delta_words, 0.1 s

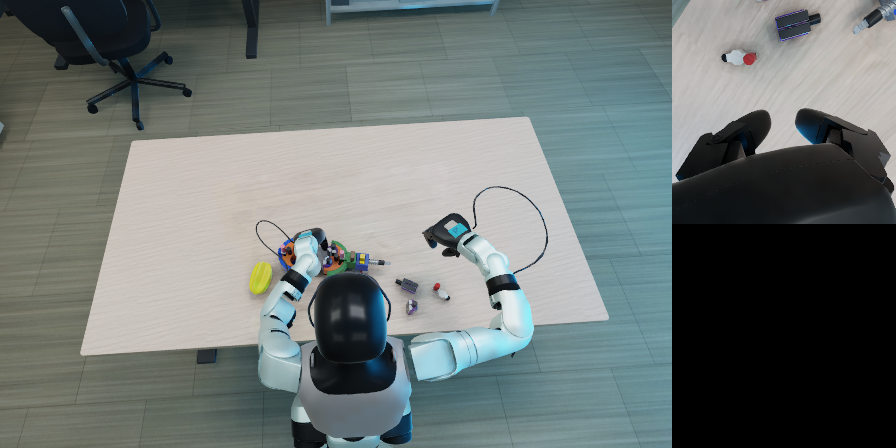R 254 931 424, -1 100 0, -75 0 66, 21, tips -11 68 125, -10 96 123, -47 42 56. L -56 1043 443, 38 85 -37, 10 36 93, 85, tips 18 30 126, 19 130 131, 46 40 54. Camera 1105, -2 88 47, 100 2 0

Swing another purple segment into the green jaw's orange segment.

R right 0 open 4t500501500i500500500m500500500 L left 10 near 3 ccw 1 open 5t500501500i500499500
